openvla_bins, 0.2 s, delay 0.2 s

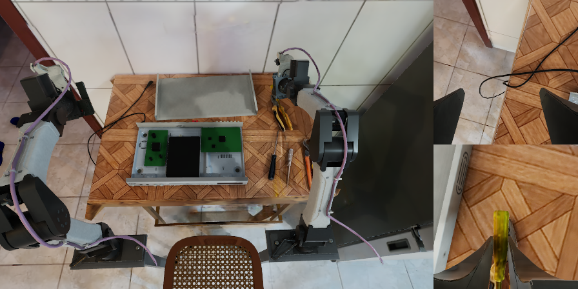R 243 -223 1016, -22 -38 90, 96 -22 14, 17. L -468 -120 812, -25 -40 88, 95 -26 15, 87. Camera 856, 1 -47 -88

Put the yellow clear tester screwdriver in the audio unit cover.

104 125 129 127 128 128 8 128 128 128 128 128 128 255
